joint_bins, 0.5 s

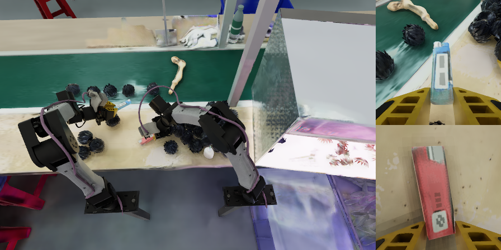R joints 46 127 87 -26 -24 -68, 296 123 24, -3 54 -84, 88 42 24, 25. L joints 24 105 64 -32 65 71, 382 288 127, 48 -77 -42, -85 -53 2, 20. Camera -129 -18 865, 49 -2 -87, -5 -100 0

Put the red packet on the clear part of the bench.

129 129 129 126 129 128 37 128 128 128 128 128 128 23
